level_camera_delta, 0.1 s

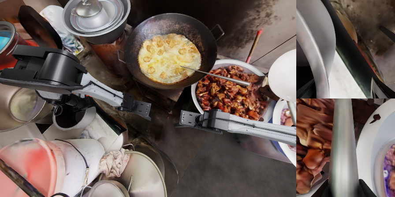R 705 609 1, 19 68 71, 98 -9 -18, 31. L -462 575 136, -10 99 -3, 93 11 35, 59. Camera 798, -12 95 30, 99 12 0

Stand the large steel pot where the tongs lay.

R500500500500500500469 L506492500500500497499
